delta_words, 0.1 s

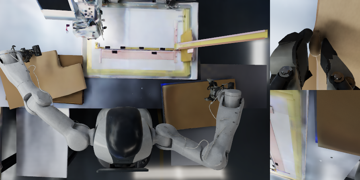R 521 1220 7, -13 96 25, 9 26 -96, 121. L -663 1342 242, 0 95 31, 21 30 -93, 8. Camera 1421, 4 100 0, 100 -4 0

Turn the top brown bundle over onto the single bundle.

R right 0 tipaway 0 L left 1 up 1 near 1 tipaway 0 close 8
